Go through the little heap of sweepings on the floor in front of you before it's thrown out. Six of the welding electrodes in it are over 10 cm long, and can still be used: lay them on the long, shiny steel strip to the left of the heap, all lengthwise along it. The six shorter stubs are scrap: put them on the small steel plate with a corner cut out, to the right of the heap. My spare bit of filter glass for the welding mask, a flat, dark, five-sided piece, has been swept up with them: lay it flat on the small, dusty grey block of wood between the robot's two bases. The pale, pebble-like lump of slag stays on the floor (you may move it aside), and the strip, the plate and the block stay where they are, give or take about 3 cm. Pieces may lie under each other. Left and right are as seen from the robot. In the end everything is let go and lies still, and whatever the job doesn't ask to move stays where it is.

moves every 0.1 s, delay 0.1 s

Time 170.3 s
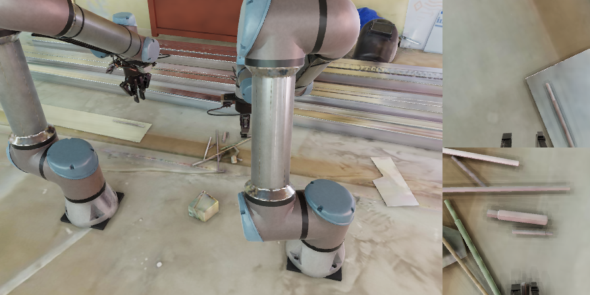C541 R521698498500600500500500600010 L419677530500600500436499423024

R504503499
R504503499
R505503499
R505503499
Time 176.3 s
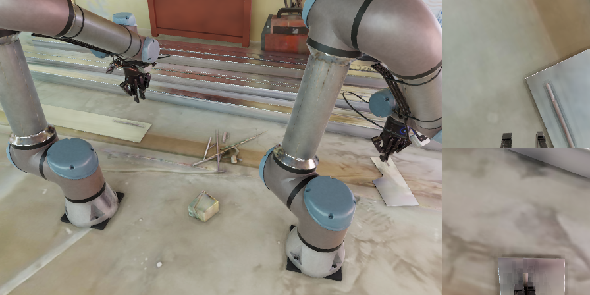C541 R640694459500600500600500502005 L419677530500600500436499423024

R499501498
R499501498
hold
hold
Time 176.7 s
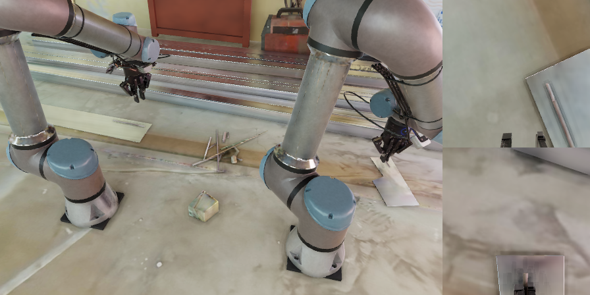C541 R640694459500600500600500501005 L419677530500600500436499423024

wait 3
L505500501500502500500
L519501504500509500500
L541502508500519500500
L568503511500531500500
L596505511500543500500
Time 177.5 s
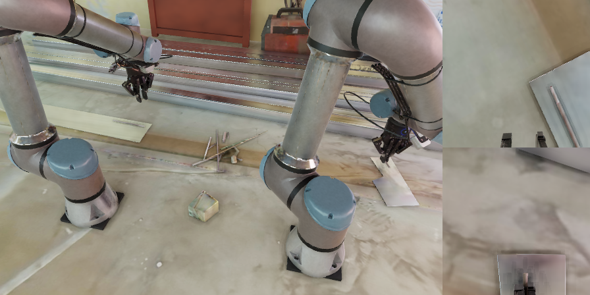C541 R640694459499600500600501502005 L424678531500600500429499430024

L622508507500554500500
L601507504500544500500
L617509496500551500500
L632511486500556500500
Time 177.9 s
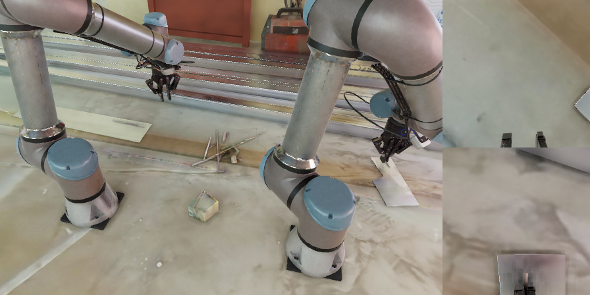C541 R640694459499600500600501502005 L450679533500600500407499463024

L608510486500546500500
L624512474500553500500
L634515461500558500500
L608512465500546500500
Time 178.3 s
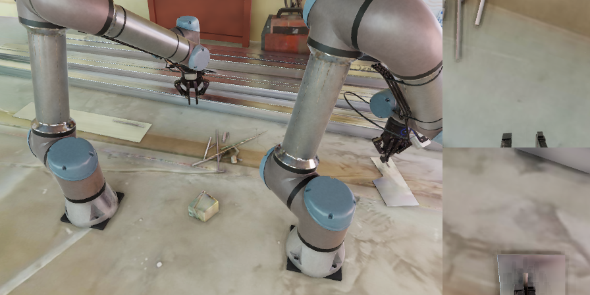C541 R640694459499600500600501502005 L479682528500600500400500505024

L617515453500551500500
L619517443500552500500
L594514453500542500500
L595515445500543499500
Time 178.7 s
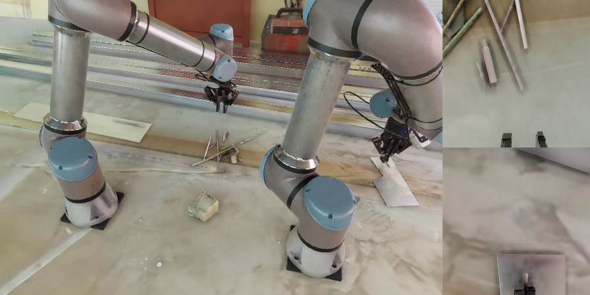C541 R640694459500600500600500502005 L507685517499600500411500546024

L588514443500541499500
L580514444500538500500
L564511453500531500500
L544508467500521500500
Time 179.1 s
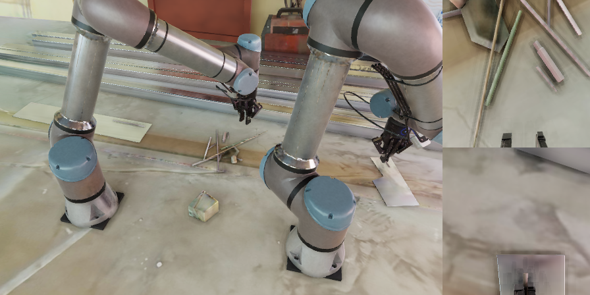C541 R640694459500600500600500502005 L527689504500600500431500572024

L526505480500512500500
L513503489500506500500
L506502495
L503501497
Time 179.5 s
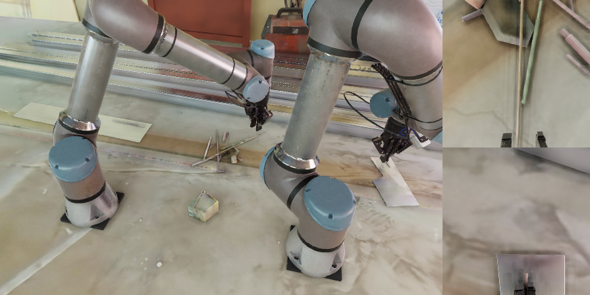C541 R640694459500600500600500502005 L533690499500600500438500579024

L502501499
hold
hold
hold
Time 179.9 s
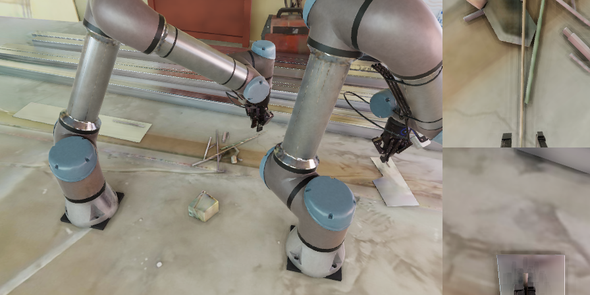C541 R640694459500600500600500502005 L534690499500600500439500579024

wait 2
R500502499 L496503497500500500485
R499505497500499500496 L493506494500501500485
R499508497 L490509492500501500485
R499511496 L489511490
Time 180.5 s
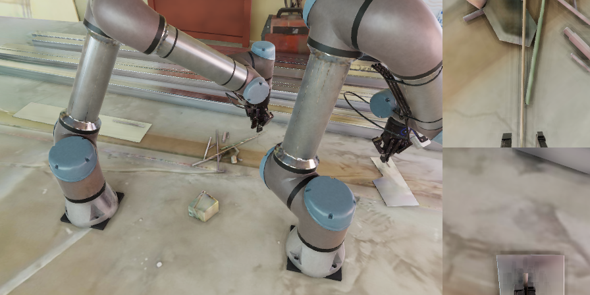C541 R640695459500600500600500502005 L533691498500600500439500579017

R499511496 L490513491500501500492
R499510497 L491515492
R500508498500500500514 L494517494
R500506499500500500510 L496519496
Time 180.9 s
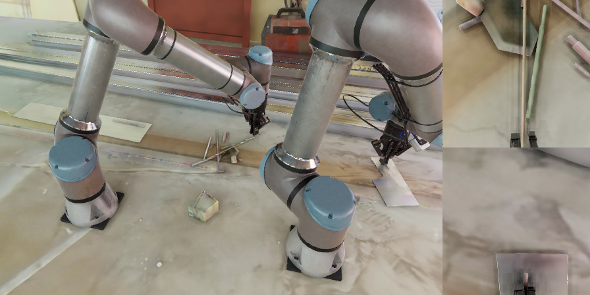C541 R640697458500600500600500503005 L531694496500600500440500580009

R500504499500500500510 L497517498
R499503499500500500510 L498515499
R499498499500500500506 L498510499
R499494499 L499507499
